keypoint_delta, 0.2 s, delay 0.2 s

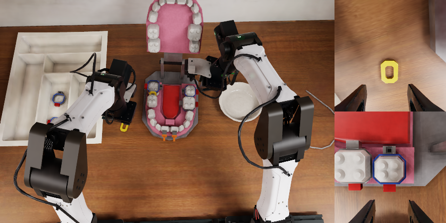R 123 804 408, -36 93 2, 5 0 100, 32. L -139 848 307, 1 100 1, 97 -1 -25, 42. Camera 906, 1 93 36, 100 -1 0

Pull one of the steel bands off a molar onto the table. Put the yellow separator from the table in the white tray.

R501502500497498503496499494 L502506495503500496494500498
